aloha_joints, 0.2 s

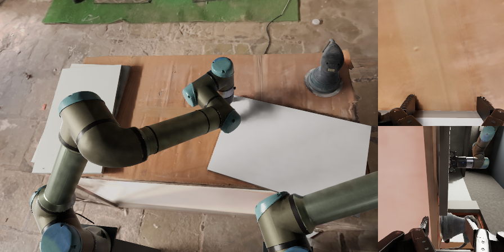R joints 19 -23 58 -36 -43 -88, 485 -742 14, 47 88 0, 0 0 100, 56. L joints 41 -44 74 -120 -90 57, 592 -119 1, 0 1 -100, 97 -26 0, 87. Camera -9 -195 1073, 43 19 -88, 11 -98 -16
[0.722, -0.768, 1.284, -2.087, -1.574, 0.995, 1.00, 0.333, -0.405, 1.013, -0.632, -0.752, -1.541, 0.64]

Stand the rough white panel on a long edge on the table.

[0.709, -0.746, 1.226, -2.050, -1.574, 1.003, 1.00, 0.333, -0.405, 1.013, -0.632, -0.752, -1.541, 0.64]
